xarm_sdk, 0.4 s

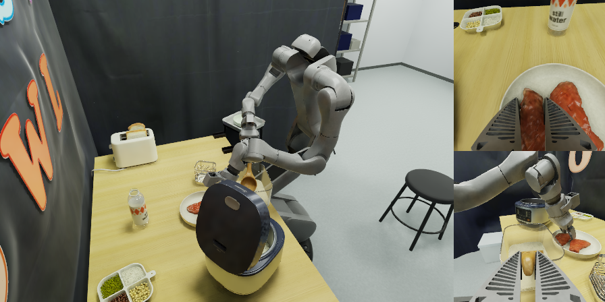R 233 0 149, 32 87 -38, 94 -35 0, 27. L 529 184 27, 58 9 -81, 7 -100 -6, 50. Camera 722 1017 953, -28 -78 -56, -94 34 0
right.set_servo_cartesian([232.8, -0.3, 148.6, 179.4, -67.7, 70.3])
right.set_gripper_position(188)
left.set_servo_cartesian([528.8, 183.6, 27.0, -176.0, -35.5, 1.8])
left.set_gripper_position(351)

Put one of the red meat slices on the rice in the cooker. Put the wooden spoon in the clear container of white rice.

right.set_servo_cartesian([232.9, -0.4, 148.6, 179.3, -67.7, 70.4])
right.set_gripper_position(2)
left.set_servo_cartesian([529.3, 186.8, 22.8, -176.0, -35.7, 1.8])
left.set_gripper_position(358)
